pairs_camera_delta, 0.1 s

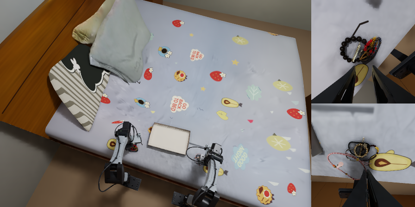R 348 420 1211, -1 42 91, 97 23 -10, 4. L -200 301 1265, 0 46 89, 24 86 -45, 38. Camera 1375, 0 -43 -90

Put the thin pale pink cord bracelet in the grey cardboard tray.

R: position x=-24 y=-37 z=+11 rotation rx=-0.2 ry=+1.3 rz=+4.9 grip=-4 | L: position x=+2 y=+2 z=-8 rotation rx=+1.5 ry=-4.3 rz=-8.9 grip=+4
